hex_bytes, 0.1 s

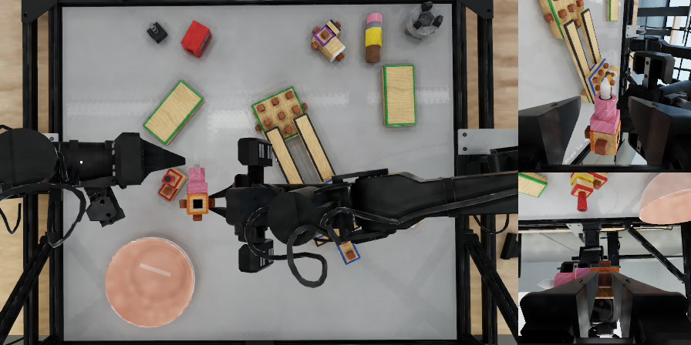R -70 519 -43, -87 49 -2, 1 -3 -100, 13. L -132 496 21, 87 49 3, 49 -87 2, 45. Camera 716, -1 100 1, 100 1 0

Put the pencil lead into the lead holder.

800800800800800800FFF7FD7FF7E88008008006C4
